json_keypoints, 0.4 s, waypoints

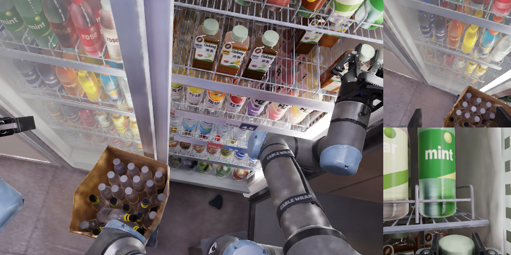R 430 -579 195, 83 -55 12, -55 -83 -2, 41. L 379 278 139, 49 -1 -87, 1 -100 1, 88. Camera 85 -12 695, 38 -16 -91, -19 -98 9
{"right": {"points": [330.4, -513.2, 180.3, 446.5, -553.5, 195.3, 413.0, -604.3, 194.3]}, "left": {"points": [320.9, 278.9, 244.1, 379.7, 224.5, 139.9, 378.4, 332.0, 138.4]}}

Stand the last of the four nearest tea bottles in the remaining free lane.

{"right": {"points": [313.1, -506.5, 220.4, 417.8, -563.3, 238.4, 406.3, -580.8, 238.1]}, "left": {"points": [320.9, 278.9, 244.1, 379.8, 224.4, 140.0, 378.4, 332.0, 138.5]}}
